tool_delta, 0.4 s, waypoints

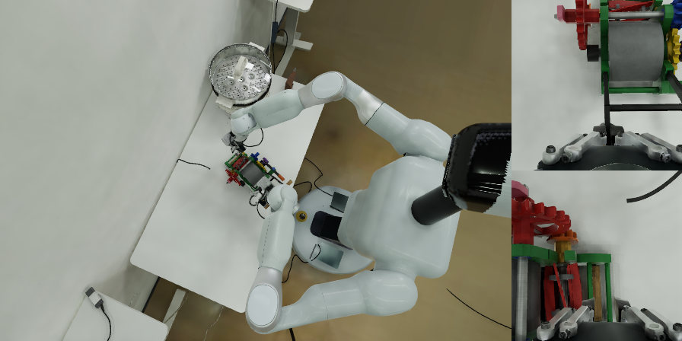R -107 1267 385, -19 97 -17, -65 0 76, 24. L 31 1197 167, -20 96 18, 72 2 70, 6. Camera 1336, 0 97 23, 100 0 0

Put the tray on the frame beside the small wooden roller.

R454508441482515536500 L500500500500500500494
